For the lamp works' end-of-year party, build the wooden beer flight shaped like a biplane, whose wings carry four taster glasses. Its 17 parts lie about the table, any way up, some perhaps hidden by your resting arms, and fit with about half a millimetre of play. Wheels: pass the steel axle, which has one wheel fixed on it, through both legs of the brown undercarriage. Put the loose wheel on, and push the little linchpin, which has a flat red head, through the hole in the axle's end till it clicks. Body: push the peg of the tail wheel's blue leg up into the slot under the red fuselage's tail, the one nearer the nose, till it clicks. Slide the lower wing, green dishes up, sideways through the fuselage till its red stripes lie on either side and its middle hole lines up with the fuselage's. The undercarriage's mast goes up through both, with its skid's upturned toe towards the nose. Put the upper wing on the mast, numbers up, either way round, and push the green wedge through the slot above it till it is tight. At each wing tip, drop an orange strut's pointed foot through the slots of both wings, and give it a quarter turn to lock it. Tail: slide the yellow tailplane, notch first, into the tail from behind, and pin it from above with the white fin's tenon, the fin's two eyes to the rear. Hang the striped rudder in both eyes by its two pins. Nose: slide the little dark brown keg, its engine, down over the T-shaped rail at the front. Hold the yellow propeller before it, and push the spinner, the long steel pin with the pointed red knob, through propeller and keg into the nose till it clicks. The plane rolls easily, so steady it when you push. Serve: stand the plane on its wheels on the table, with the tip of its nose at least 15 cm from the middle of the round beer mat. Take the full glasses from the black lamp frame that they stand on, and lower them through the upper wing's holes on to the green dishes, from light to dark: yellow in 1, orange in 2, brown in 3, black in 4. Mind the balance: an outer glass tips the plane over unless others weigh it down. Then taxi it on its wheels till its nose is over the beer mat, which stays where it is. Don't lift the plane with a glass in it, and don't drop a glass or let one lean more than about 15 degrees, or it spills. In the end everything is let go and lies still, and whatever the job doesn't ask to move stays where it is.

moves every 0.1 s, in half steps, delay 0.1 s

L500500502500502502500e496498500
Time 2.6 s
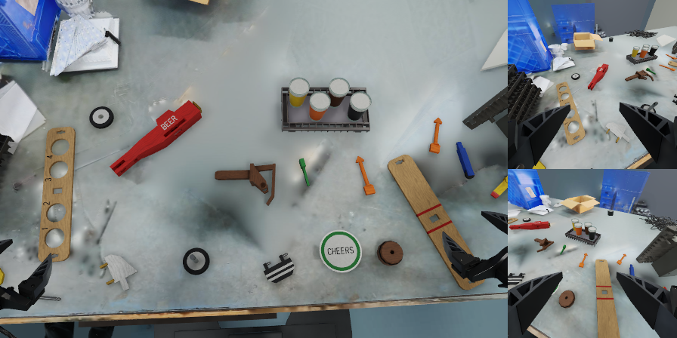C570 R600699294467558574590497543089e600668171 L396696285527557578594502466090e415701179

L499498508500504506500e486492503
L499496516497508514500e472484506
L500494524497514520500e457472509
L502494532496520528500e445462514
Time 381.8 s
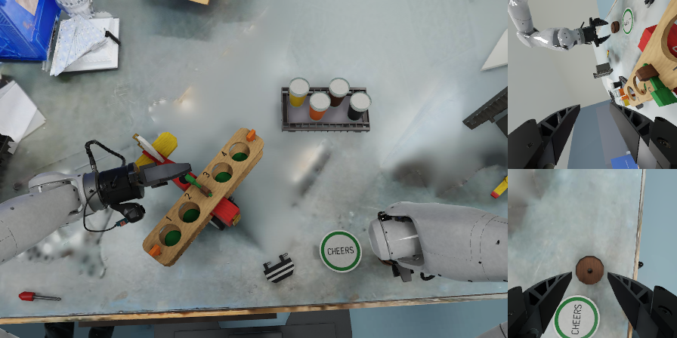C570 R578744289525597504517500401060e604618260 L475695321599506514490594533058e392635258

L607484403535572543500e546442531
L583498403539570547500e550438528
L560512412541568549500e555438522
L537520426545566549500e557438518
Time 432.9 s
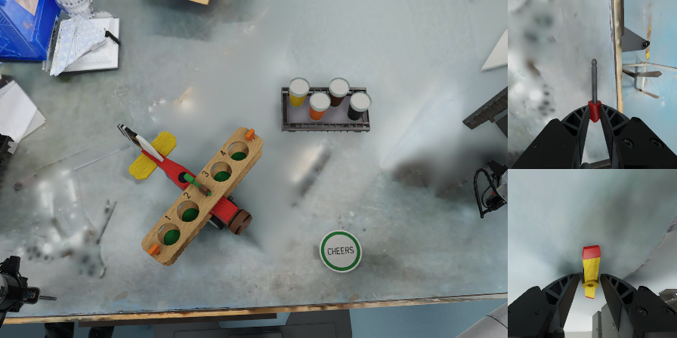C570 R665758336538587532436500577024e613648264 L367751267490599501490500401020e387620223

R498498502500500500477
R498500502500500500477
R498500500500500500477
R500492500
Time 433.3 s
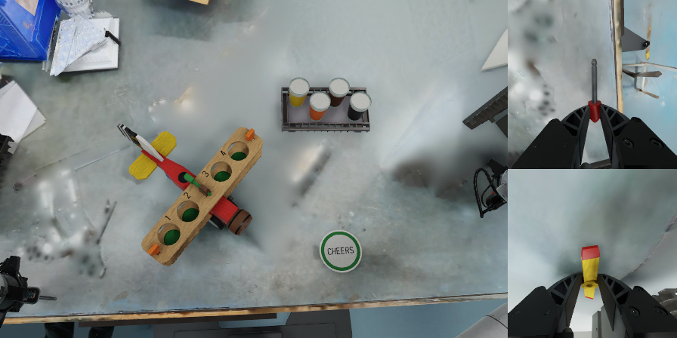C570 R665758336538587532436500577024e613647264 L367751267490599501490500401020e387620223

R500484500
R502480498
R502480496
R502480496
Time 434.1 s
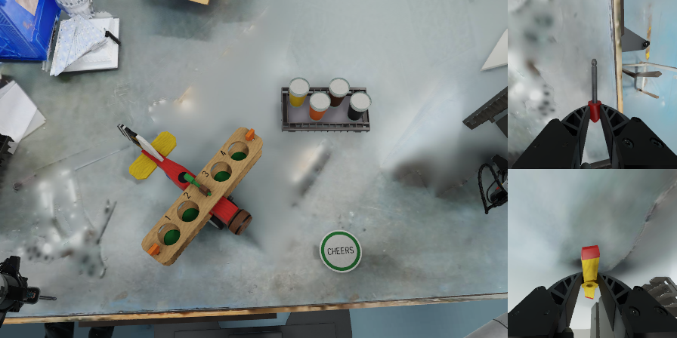C570 R665751337538587532436499577024e614644261 L367751267490599501490500401020e387620223

R502502494
R504502496
R504500496
R504500496
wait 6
R490500501500496502490e500496500
R464498505499488510490e498486498
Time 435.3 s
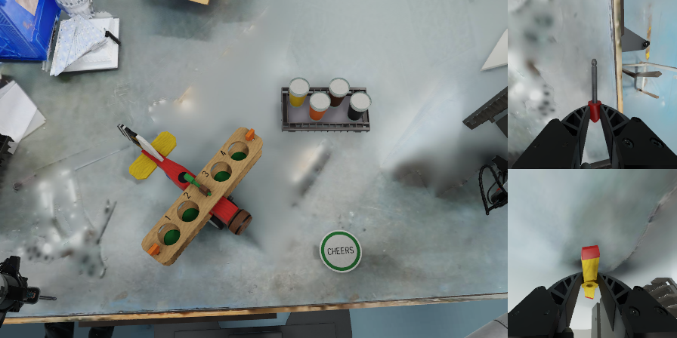C570 R665751336538587532436500576024e614643260 L367751267490599501490500401020e387620223

R427496509500478522490e499474492
R396490503500470532490e499462486
R375484485497468542490e500456478
R362472468497468548490e500452472
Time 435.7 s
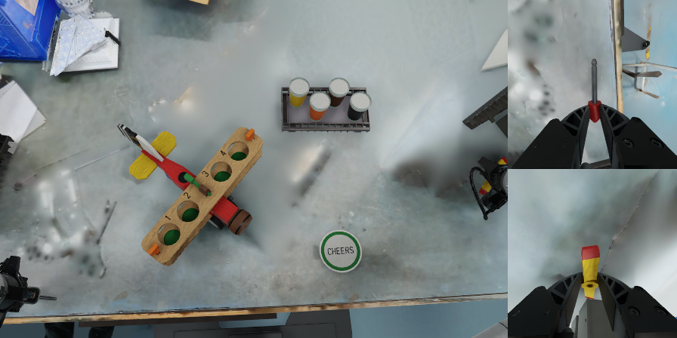C570 R644750336509593536424483562024e614637257 L367751267490600501490500401020e387620223

R359462454498472552490e500450466
R362454440496478552490e500454464
R376448435497484550490e501458462
R394446443497488546490e500466464
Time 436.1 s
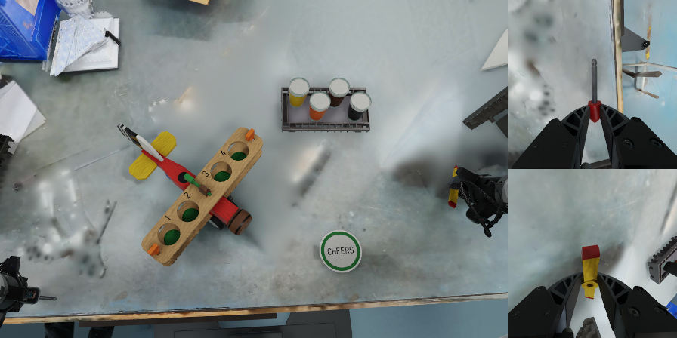C570 R615741325467588533426454549024e614628251 L367751267490600501490500401020e387620223

R423456453496492534490e500476472
R454472473499496520490e499484482
R483488489499500508490e501494492
R496498496
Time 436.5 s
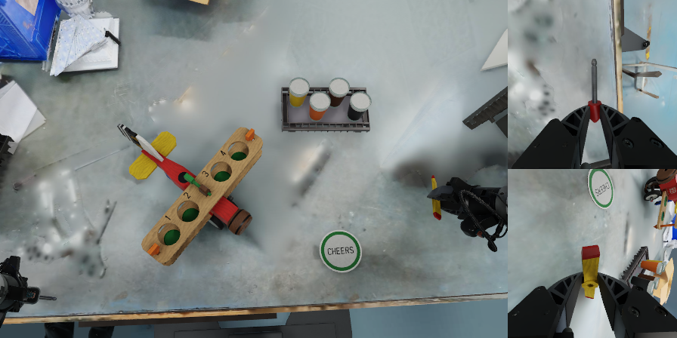C570 R604735319452582530433443548024e614624247 L367751267490600501490500401020e387620223

hold
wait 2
R478506496502500506490e502504500
R425516485502498522490e506516502
R360524468505498544490e512532507
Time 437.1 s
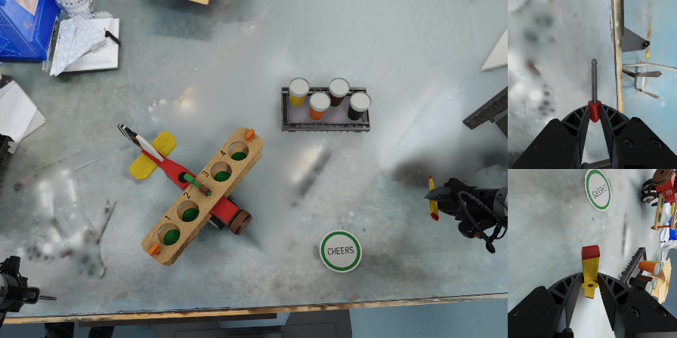C570 R598736318446579531437438547024e615626246 L367751267490600501490500401020e387620223

R315516451506500561490e516544507
R300494438505502571490e518550505
R310468437505506573490e518552501
R344450443506510565490e516548497
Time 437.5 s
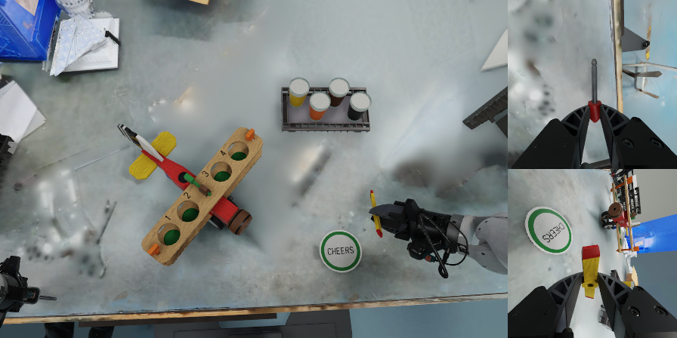C570 R560734307418543536474414544024e618634247 L367751267490600501490500401020e387620223

R385444456504512552490e512536495
R434460473502508532490e506522494
R475482488501502512490e502510498
R494494500
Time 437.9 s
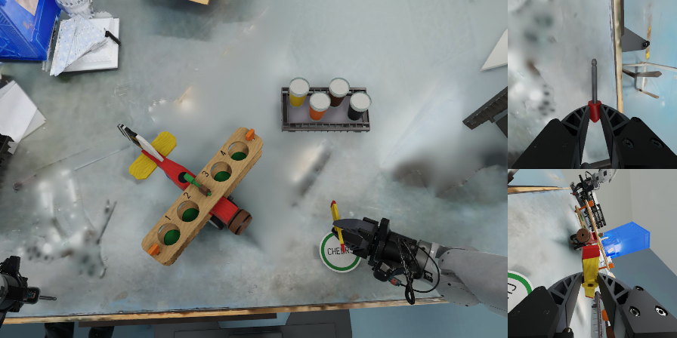C570 R544726301412521542499410543024e620640246 L367751267490600501490500401020e387620223

hold
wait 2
L500494504500498502490e502496500
L497476518500496504490e508488505
L495452538502494506490e515474511
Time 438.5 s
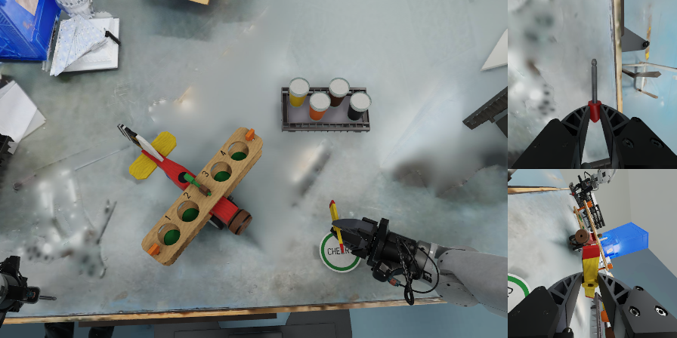C570 R544726301412521542499409542024e620640246 L368750268489599500492499400020e388618224

L498432556501492508490e525462518
L510416565499492510490e532454524
L527402574499492510490e540448531
L553396576497494508490e550444536
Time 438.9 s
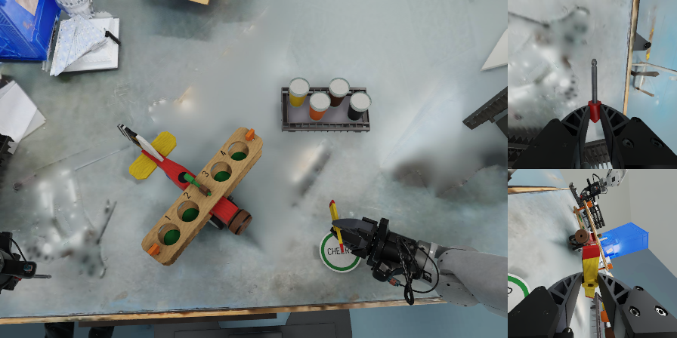C570 R544726301412521542499409542024e620640246 L370733281484599499499499400020e394610228

L581398572494498506490e557444540
L610404562490500503490e563448544
L635414549486502501490e569452547
L652428529480506497490e571458549
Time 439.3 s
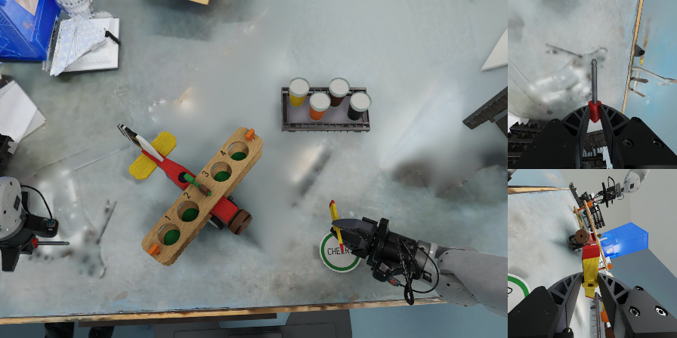C570 R544726301412521542499409542024e620640246 L392713293483598492502492400020e406600236

L662442505476510494490e573464547
L663454487474510496490e571472543
L653464468474512496490e567478541
L635474457474512496490e560484534
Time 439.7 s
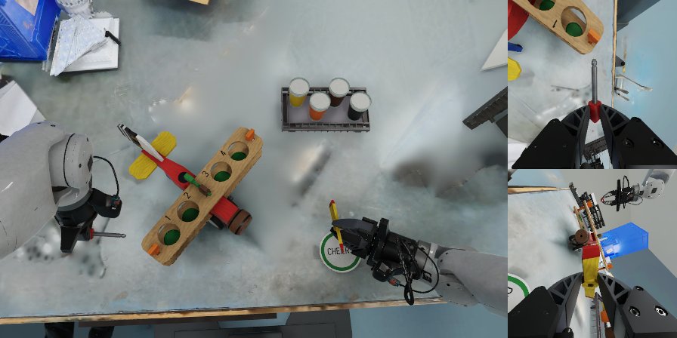C570 R544726301412521542499409542024e620640246 L426703291487596475495474404020e419594244

L609480455476510498490e550490530
L583486462480508499490e537494523
L548492475488506499490e523498514
L519498491e510498505
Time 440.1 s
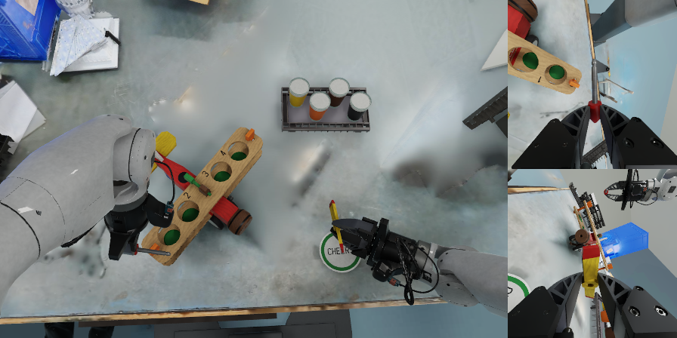C570 R544726301412521542499409542024e620640246 L443699283487592462489461409020e427592249

hold
hold
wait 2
L505502508502498500490e504502506
L524508534504494504490e520508529
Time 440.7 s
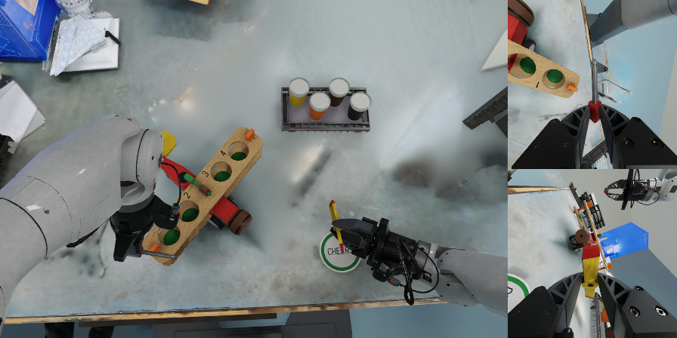C570 R544726301412521542499409542024e620640246 L444699283487592462490461409020e430593252

L552520566508492507490e544520561
L586538586508492507490e564536585
L622554589506492504490e579554602
L659572575504494500490e591574605
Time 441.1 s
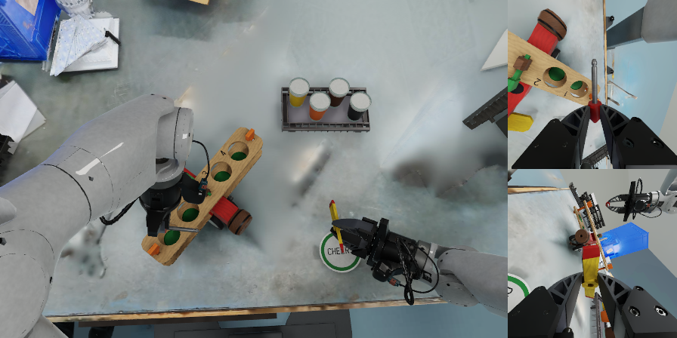C570 R544726301412521542499409542024e620640246 L461705300486593467498466406020e440599264

L689584549498494494490e595592599
L707588516493492489490e594604585
L705582486489492485490e588606566
L685568465485492483490e575596545
